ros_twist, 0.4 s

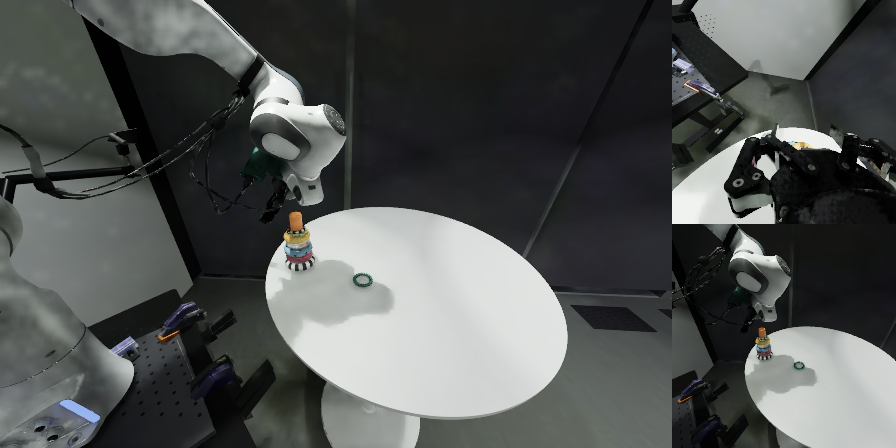R 460 85 231, -17 68 -71, 76 55 34, 88. Camera 187 -487 513, 60 63 -49, 72 -70 -2

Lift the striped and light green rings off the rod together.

twist: {linear: {x: 0.044, y: -0.098, z: -0.048}, angular: {x: 0.27, y: 0.34, z: -0.57}}
gripper: {position: 0.088}
